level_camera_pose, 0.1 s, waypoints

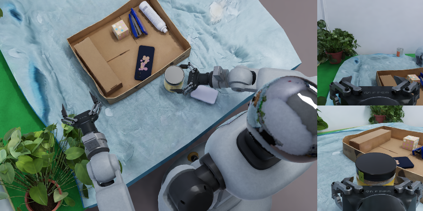R 54 1383 531, -90 41 18, 19 0 98, 101. L -296 1167 377, -42 25 87, 90 -1 44, 102. Camera 1443, 0 96 28, 100 0 0
R514846383410541518519500598101 L426792344458525587590499544102

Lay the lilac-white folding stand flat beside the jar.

R514845383410541518519500598101
